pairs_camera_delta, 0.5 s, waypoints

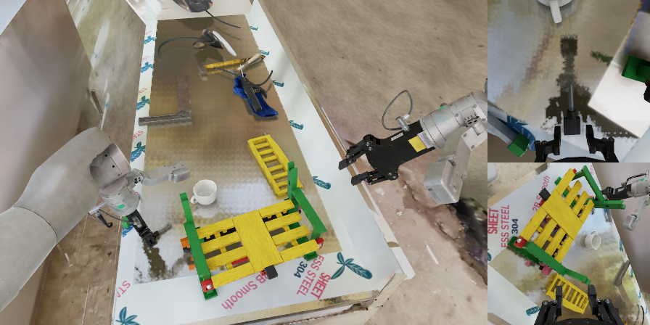R 201 15 566, -67 44 60, -67 -71 -23, 33. L -236 175 745, 7 64 76, 64 56 -53, 34. Camera 694, 0 -68 -73

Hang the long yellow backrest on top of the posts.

R: position x=-14 y=-4 z=+72 rotation rx=-10.1 ry=+9.5 rz=+24.0 grip=+2 | L: position x=-12 y=-5 z=-17 rotation rx=+6.3 ry=+16.7 rz=-8.7 grip=+1
